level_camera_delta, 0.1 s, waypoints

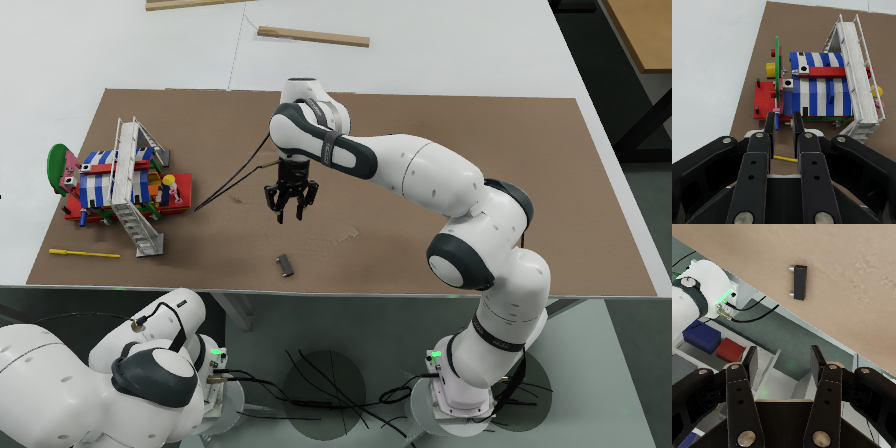R -104 921 492, -11 83 -55, 86 36 37, 52. L -704 726 433, -6 68 73, 99 -3 11, 18. Camera 1126, 2 89 46, 100 -2 0

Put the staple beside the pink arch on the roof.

R478559501494497485499 L501499493497499499499
